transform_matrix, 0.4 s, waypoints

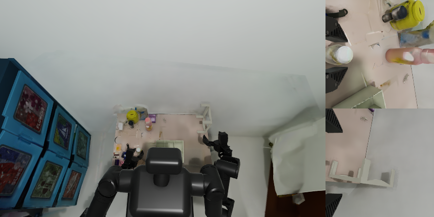R 365 -345 261, 77 21 -61, 25 -97 -1, 108. L 267 182 83, 68 -18 -71, -26 -97 0, 49. Camera -82 7 1464, 47 0 -88, 3 -100 2
right matrix: 0.593 0.251 0.765 0.365 0.144 -0.968 0.206 -0.345 0.792 -0.012 -0.610 0.261; gripper: 0.108
left matrix: 0.684 -0.260 0.682 0.267 -0.185 -0.966 -0.182 0.182 0.706 -0.002 -0.709 0.083; gripper: 0.049

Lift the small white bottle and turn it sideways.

left matrix: 0.685 -0.258 0.681 0.274 -0.184 -0.966 -0.181 0.180 0.705 -0.001 -0.709 0.075; gripper: 0.000
